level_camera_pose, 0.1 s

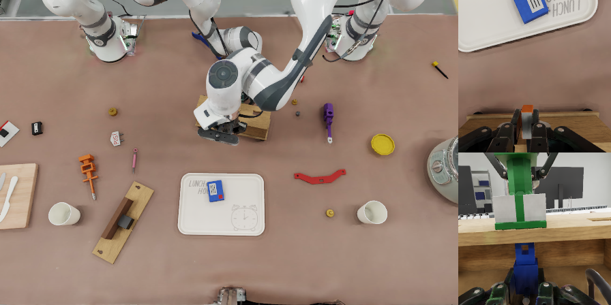R 0 1004 503, -24 13 -96, -97 1 24, 26. L -26 905 394, 0 100 1, -97 0 24, 13. Camera 1050, -2 94 33, 100 2 0
R500751376476513404403501524026 L494726348500600501403500524013

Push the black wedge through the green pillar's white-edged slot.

R499751373477513403403501523000 L494726348500600501403500524000
